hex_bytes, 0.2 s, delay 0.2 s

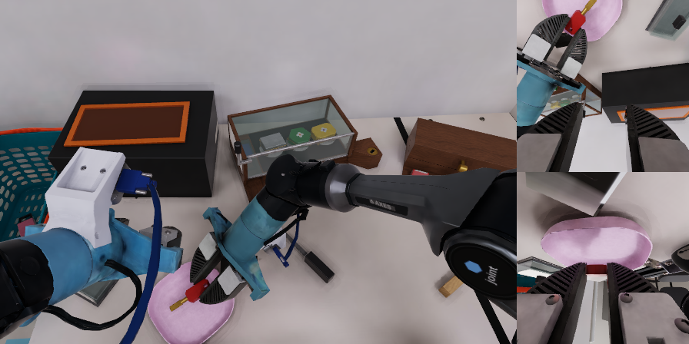R -91 550 204, -59 74 -32, 53 6 -84, 22. L -148 387 216, 13 77 63, -98 0 20, 48. Camera 752, 0 77 63, 100 0 0

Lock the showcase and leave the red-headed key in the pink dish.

85380383E8128137F0FFF8008008008008008007FA
